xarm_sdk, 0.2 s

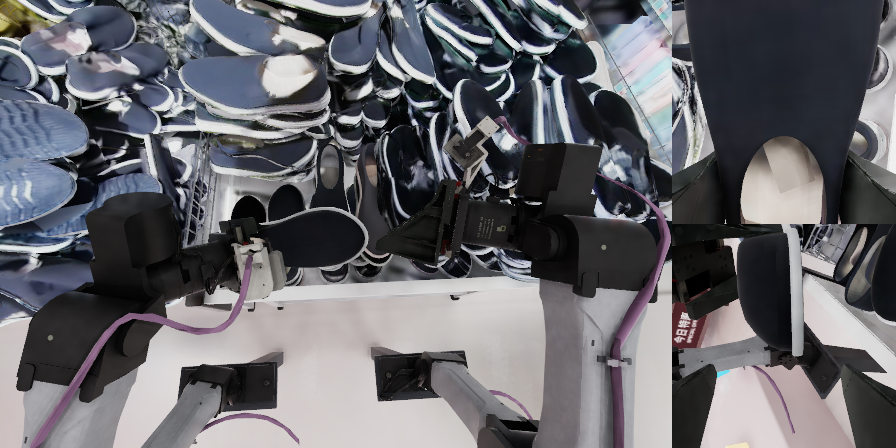R 229 -100 385, 30 91 -29, 42 -40 -82, 77. L 245 88 319, 38 -76 -53, -89 -13 -44, 56. Camera 109 -5 764, 35 -4 -94, -5 -100 3
right.set_servo_cartesian([228.8, -99.6, 384.9, -109.2, -30.0, -8.4])
right.set_gripper_position(753)
left.set_servo_cartesian([244.6, 88.0, 319.2, -140.2, -46.1, -112.7])
left.set_gripper_position(543)

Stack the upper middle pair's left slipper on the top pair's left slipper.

right.set_servo_cartesian([224.2, -97.5, 386.7, -109.2, -30.8, -7.9])
right.set_gripper_position(762)
left.set_servo_cartesian([240.6, 81.8, 321.9, -138.0, -47.1, -116.7])
left.set_gripper_position(414)
